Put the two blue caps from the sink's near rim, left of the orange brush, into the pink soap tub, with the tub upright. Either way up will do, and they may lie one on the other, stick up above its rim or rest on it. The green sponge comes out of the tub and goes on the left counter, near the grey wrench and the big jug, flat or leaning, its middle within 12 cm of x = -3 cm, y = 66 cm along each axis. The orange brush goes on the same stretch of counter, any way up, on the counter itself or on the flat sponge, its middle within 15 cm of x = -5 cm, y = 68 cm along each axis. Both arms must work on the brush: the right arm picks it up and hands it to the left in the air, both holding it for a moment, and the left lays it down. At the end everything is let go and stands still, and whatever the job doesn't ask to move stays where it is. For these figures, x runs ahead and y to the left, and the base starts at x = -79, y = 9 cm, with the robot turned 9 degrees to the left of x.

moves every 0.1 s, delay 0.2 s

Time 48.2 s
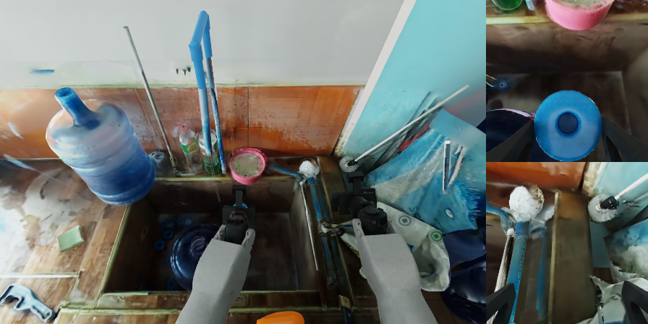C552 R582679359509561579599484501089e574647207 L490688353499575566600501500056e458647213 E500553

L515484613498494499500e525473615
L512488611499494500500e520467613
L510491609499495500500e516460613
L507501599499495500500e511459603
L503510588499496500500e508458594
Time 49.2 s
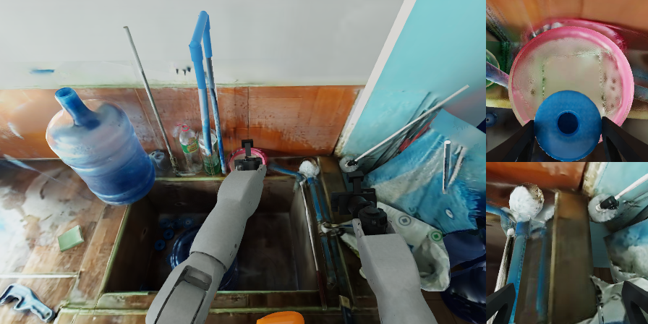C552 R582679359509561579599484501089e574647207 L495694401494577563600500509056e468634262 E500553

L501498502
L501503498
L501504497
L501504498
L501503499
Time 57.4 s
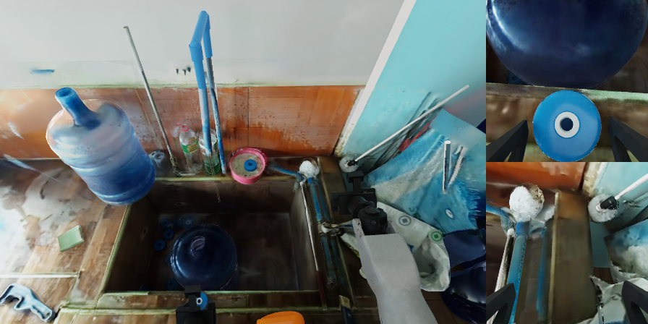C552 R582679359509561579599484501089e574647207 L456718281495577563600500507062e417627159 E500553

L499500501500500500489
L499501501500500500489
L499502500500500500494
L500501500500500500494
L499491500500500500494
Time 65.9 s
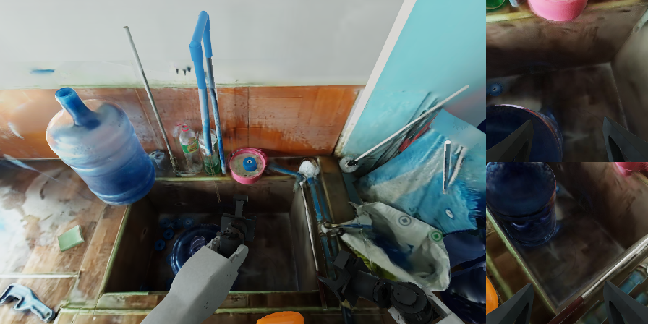C552 R547678292438566544554494584059e621622171 L489687335513572568598499481059e421642210 E500553

R493505484499485498500 L465477423504538499500e377425475
R493504485499485498500 L466476424503539499500e381419481
R495503490499490499500 L469478427502538499500e391419485
R488504482499485500500 L468477429502538499500e395414490
R495503490500490499500 L470477435502536499500e406416494
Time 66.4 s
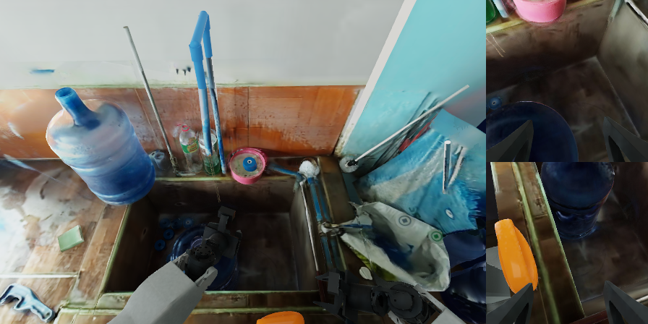C552 R539681280429568520524497597059e631617178 L481681324531568567591499458059e397630204 E500553

R491506482499485498500 L468476436502537499500e411411498
R495503490499490499500 L471478441502535499500e421416500
R493503487499488499500 L469477441502535499500e426412503
R497502495500493499500 L471480447501532499500e437419504
R494504487499489499500 L469479447501533499500e441416507
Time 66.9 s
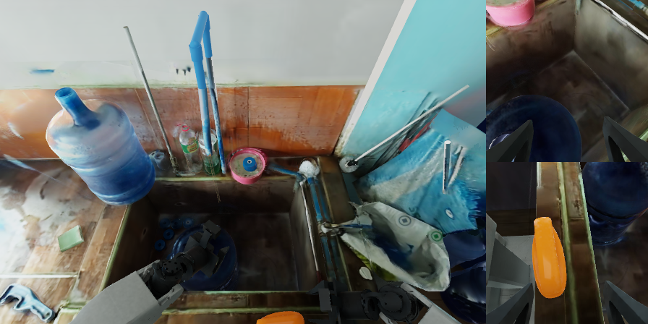C552 R535682273427568505505499600059e634617184 L473675311550565558576500435059e376611203 E500553

R495503492500492500500 L472482454501529499500e452426508
R496503494500493499500 L470481453501530499500e456425510
R497503494500494499500 L469481454501530498500e461424512
R499502496500496499500 L472483461501526499500e469435512
L475487468501522499500e477447511
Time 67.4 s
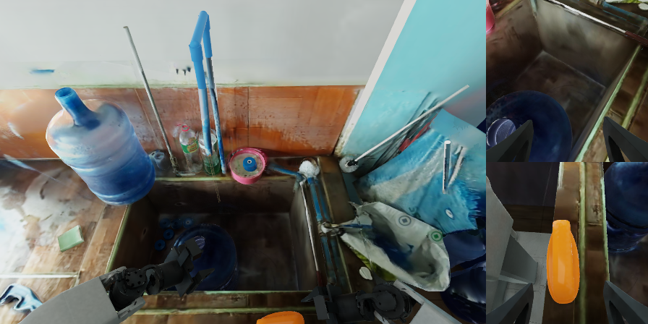C552 R532683268428569494491500600059e635617187 L466669297568562539551498414059e361590205 E500553

R501502500 L483493480500513500500e487467507
R501502500 L491500493500504501500
L500502499
L503501498
L502502497
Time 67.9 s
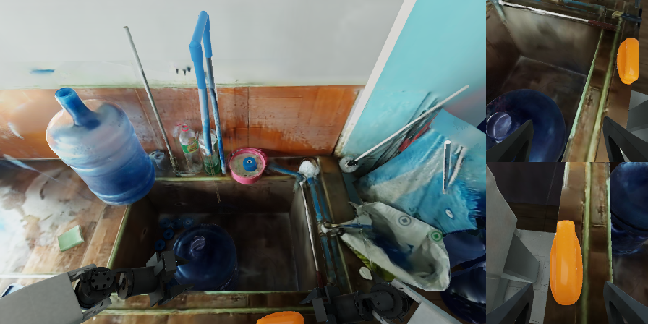C552 R532683267428569493490500599059e635617188 L458665289575561526533499406059e354575208 E500553

L502502498
L502501499
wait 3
R496509499
R492518498
R488527498500499501500
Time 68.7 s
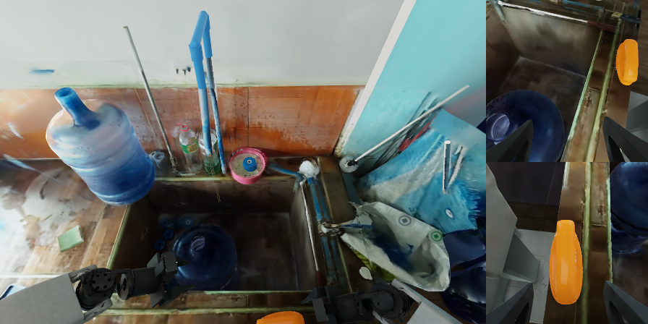C552 R533684267429570493489500599059e634618188 L459665289575561526533499406059e354575208 E500553

R483531499
R484530500
R487526500
R492521501
R495519502
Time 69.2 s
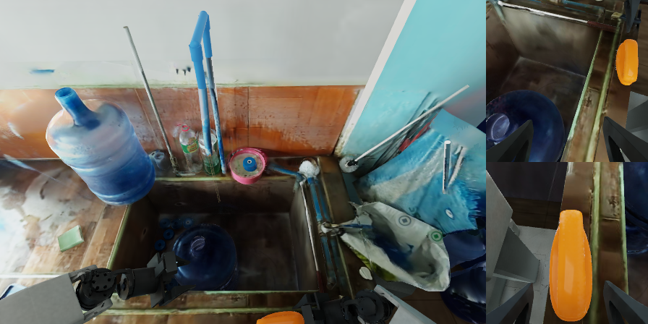C552 R528698265429570491488500599059e629623189 L459665289575561526533499406059e354575208 E500553

R497517502
R497516502
R497510501500500501492
R497504501500500501492
R497500501500500500485
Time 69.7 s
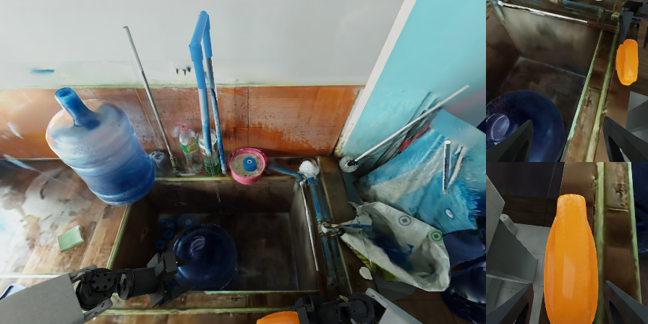C552 R528706266429570491488500599057e625626189 L459665289575561526533499406059e354575208 E500553

R497500501500500500485
R497500500500500501485
R497500500500500501485
R499500499500500500485
R500501499499500500485
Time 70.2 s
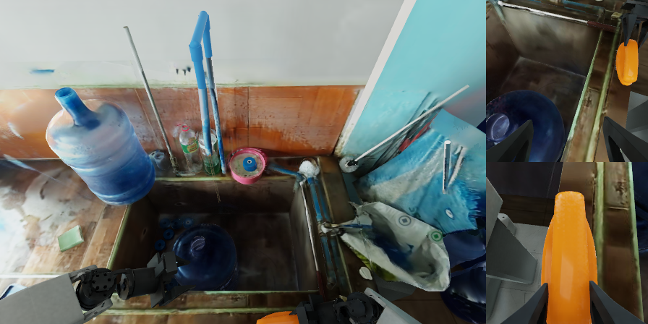C552 R527706266429570492488500599029e625626189 L459665289575561526533499406059e354575208 E500553

R499501500499500500485
R500501500500500500492
R500501500500500500492
R500501500500500500492
hold
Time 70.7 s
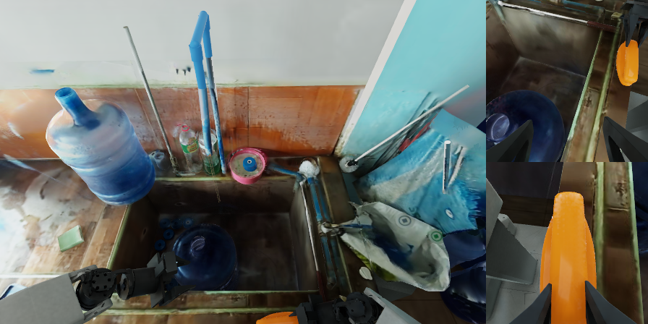C552 R527706266429570491488500599026e625626189 L459665289575561526533499406059e354575208 E500553

R500491500
R500481500
R494465504
R492457508500499500490
R479462521501496500490
R481478520502496501490
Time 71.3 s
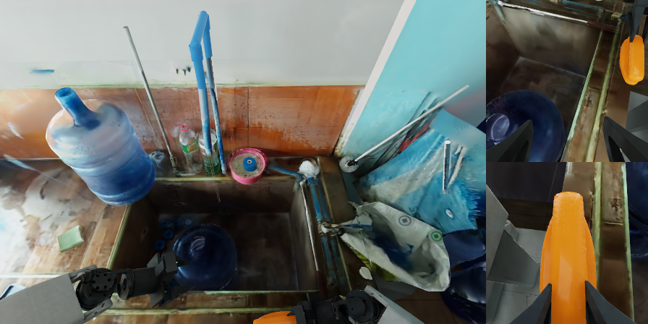C552 R524696266429570490488501599026e625626191 L459665289575561526533499406059e354575208 E500553

R474482531502497501490
R479488520
R470491521500496500490
R477494521502497501490
R470494529502496500490
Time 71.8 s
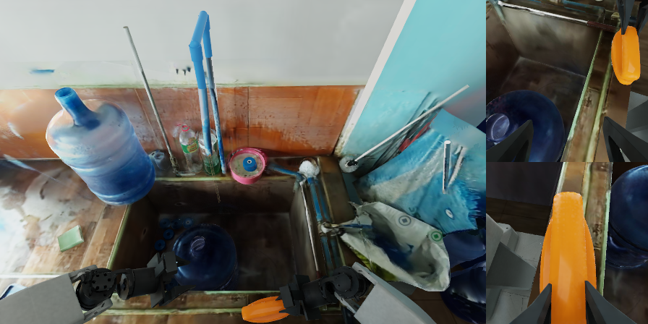C552 R514687275430570486482501598026e620631201 L459665289575561526533499406059e354575208 E500553

R477494523501497501490
R469492529500495501490
R477494522501497501490
R469494530501496500490
R476493522501497501490
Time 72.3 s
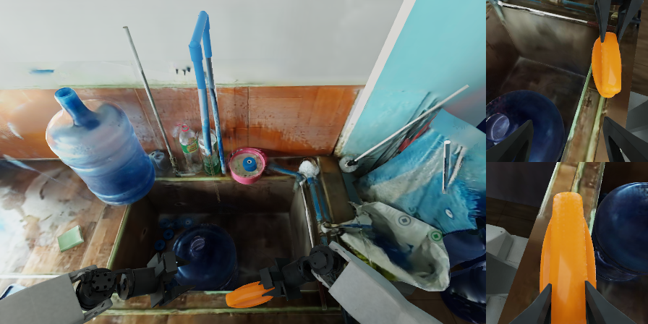C552 R503686286432571481474501597026e610637213 L459665289575561526533499406059e354575208 E500553

R472494525501496501490
R468492529501496501490
R472495526500496500490
R475492523501497501490
R488494511
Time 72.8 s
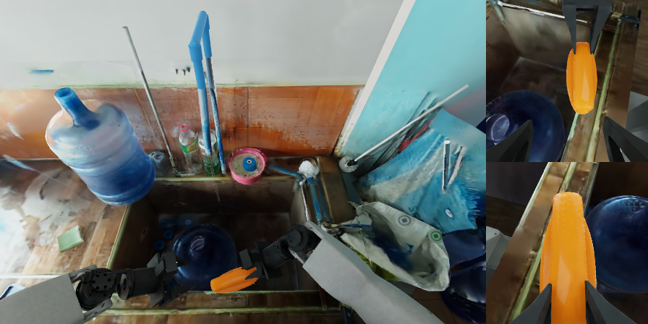C552 R490685297433571477469501595026e600640226 L459665289575561526533499406059e354575208 E500553

R496499504
hold
R500502499
hold
hold
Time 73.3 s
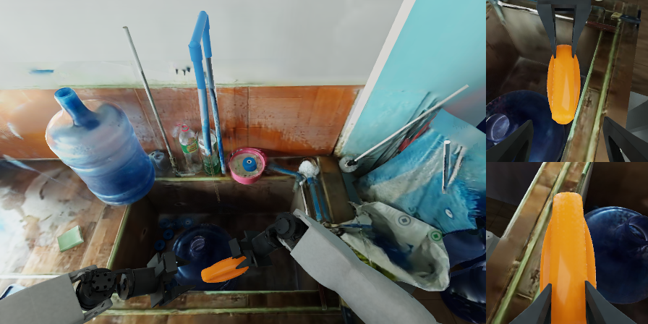C552 R486682300433570477467500595026e594641231 L459665289575561526533499406059e354575208 E500553

hold
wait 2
L506509503
L512516506
L520523509
L522527512
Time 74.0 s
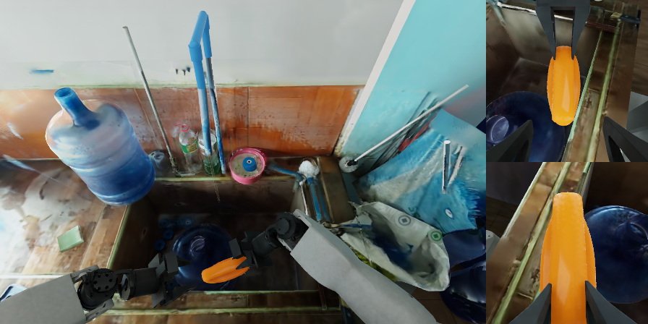C552 R486682300433570477467500594026e594641231 L461668289575561526533499406059e356580207 E500553

L523527514
L523527514
L519523512
L515519510
L508511506500500500492
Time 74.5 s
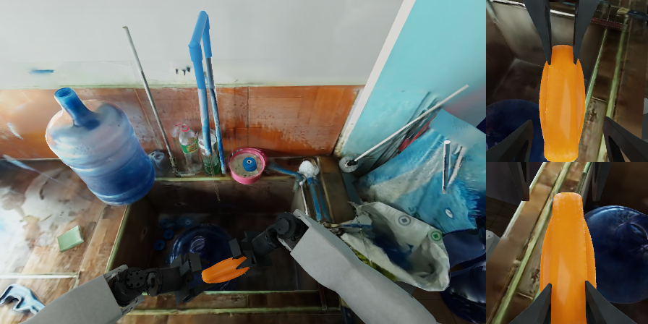C552 R486682300433570477467500594026e594641231 L472680294575560526533499406059e365598206 E500553

L501505503499500500492
L497502501499500501485
L497503501500500501485
L497503501500500501485
L497502501500500501485
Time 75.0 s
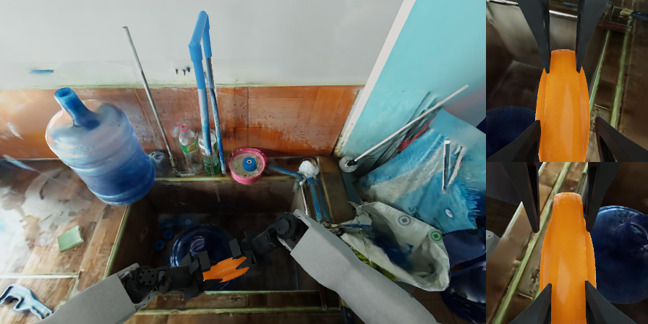C552 R486682300433570476467500594026e594641231 L474682295576560526533499406036e369604206 E500553

L498502500500500501485
L499502499500500500485
L499502500500500500485
L499501500500500500492
L499502500500500500492
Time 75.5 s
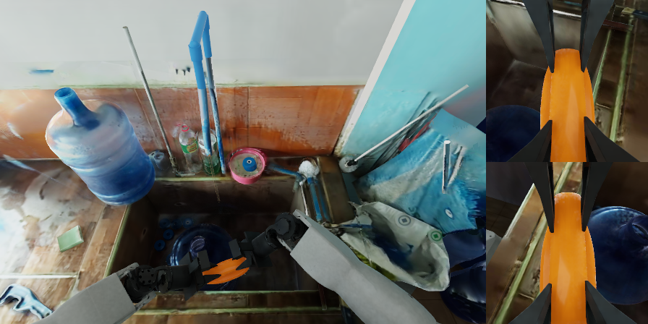C552 R486682300433570476467500594026e594641231 L474682295576560526533499406026e369603206 E500553

L499502500500500500492
hold
hold
R501501499500500500534
R500501499500500500534
R500501499500500500525
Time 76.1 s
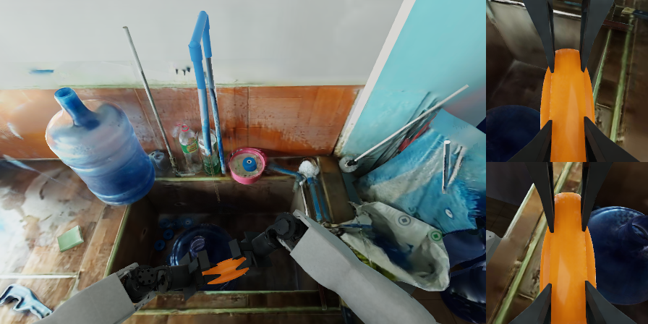C552 R486682300433570476467500594034e594641231 L474682295576560526533499406026e368603206 E500553

R500501500500500500506 L502499500
R507494502
R513487504
R522476508 L492500496
R530471512 L482500493
